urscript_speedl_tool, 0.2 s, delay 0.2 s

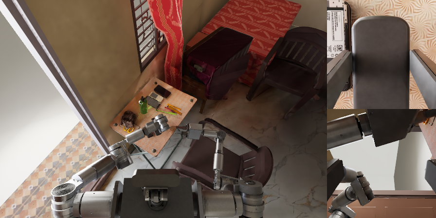R 94 1213 616, -99 0 12, 0 100 0, 65. L -67 1335 704, -13 95 27, 90 -1 45, 45. Camera 1389, 0 84 54, 100 0 0

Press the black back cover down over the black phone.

speedl(in_tool([0.000, 0.000, 0.000, 0.00, 0.00, 0.00]), a=5) # right
rq_move(50) # right
speedl(in_tool([0.047, -0.094, 0.022, -0.08, 0.04, 0.02]), a=5) # left
rq_move(119) # left
